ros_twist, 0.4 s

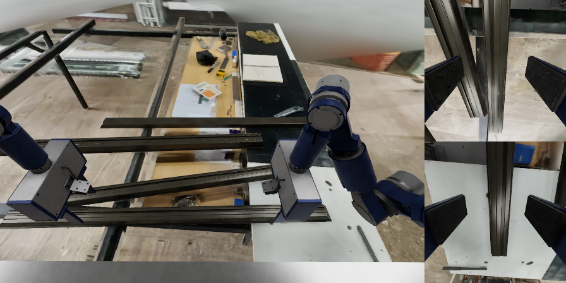R 355 -172 85, 0 1 -100, 100 1 0, 72. L 349 335 87, 0 0 -100, -100 -2 0, 74. Base. Head 0 48. Camera 118 1 589, 67 0 -74, 0 -100 1

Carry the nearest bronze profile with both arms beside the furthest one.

right_twist: {linear: {x: 0.000, y: 0.000, z: 0.000}, angular: {x: 0.00, y: 0.00, z: 0.00}}
right_gripper: {position: 0.069}
left_twist: {linear: {x: 0.000, y: 0.000, z: 0.000}, angular: {x: 0.00, y: 0.00, z: 0.00}}
left_gripper: {position: 0.073}
cmd_vel: {linear: {x: 0.033, y: -0.003}, angular: {z: 0.005}}
head: {pan: 0.00, tilt: 0.00}
